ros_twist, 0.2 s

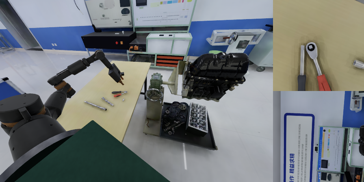R 107 -494 620, 99 1 15, 15 -1 -99, 72. L 549 534 159, 30 -32 -90, -73 -68 -1, 72. Base. Head 35 43. Camera 92 32 625, 59 46 -66, 57 -82 -6

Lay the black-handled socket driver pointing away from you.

right_twist: {linear: {x: 0.000, y: 0.000, z: 0.000}, angular: {x: 0.00, y: 0.00, z: 0.00}}
right_gripper: {position: 0.072}
left_twist: {linear: {x: -0.018, y: 0.127, z: -0.198}, angular: {x: 0.06, y: 0.08, z: -0.14}}
left_gripper: {position: 0.072}
cmd_vel: {linear: {x: 0.000, y: 0.000}, angular: {z: 0.00}}
head: {pan: 0.00, tilt: 0.00}
